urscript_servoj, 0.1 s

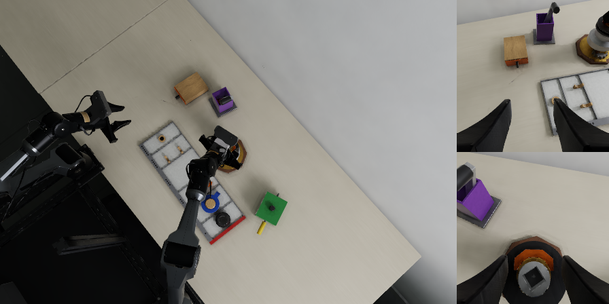R joints 41 122 -96 -28 37 42, 450 10 142, 58 14 -80, 25 -97 1, 56. L joints 10 44 -31 -25 39 36, 229 284 227, 73 -14 -67, -20 -98 -1, 45. Camera 278 -204 1387, 12 16 -98, 79 -61 0
servoj([0.7121, 2.1285, -1.6796, -0.4812, 0.6526, 0.7359]) # right
rq_move(111) # right
servoj([0.1700, 0.7643, -0.5370, -0.4362, 0.6867, 0.6211]) # left
rq_move(139) # left

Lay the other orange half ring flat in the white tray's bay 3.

servoj([0.7056, 2.1522, -1.6846, -0.4892, 0.6085, 0.7456]) # right
rq_move(109) # right
